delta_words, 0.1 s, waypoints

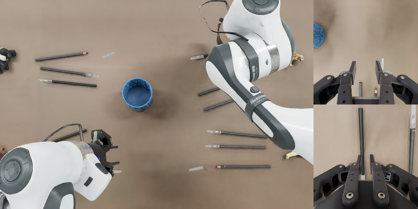R 211 842 267, 3 100 1, 16 1 -99, 19. L -111 770 -46, 31 95 1, 9 -2 -100, 39. Camera 883, 1 99 12, 100 -1 0

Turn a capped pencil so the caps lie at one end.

R left 11 down 9 away 5 tipnear 1 ccw 1 tipleft 2 open 1 L right 0 tipaway 1 open 1
